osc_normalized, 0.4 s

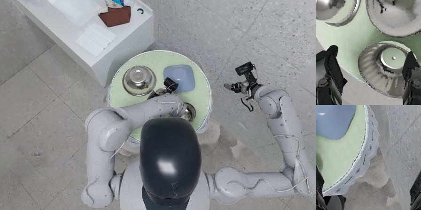R 483 -355 233, 70 36 -62, 45 -89 0, 120. L 410 28 129, 41 27 -87, -43 -79 -44, 81. Camera 43 14 1142, 32 1 -95, 0 -100 -1

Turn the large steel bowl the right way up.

[0.000, 0.000, 0.000, 0.000, 0.000, 0.000, -0.99, 0.131, 0.032, -0.003, -0.010, -0.052, 0.007, -0.35]
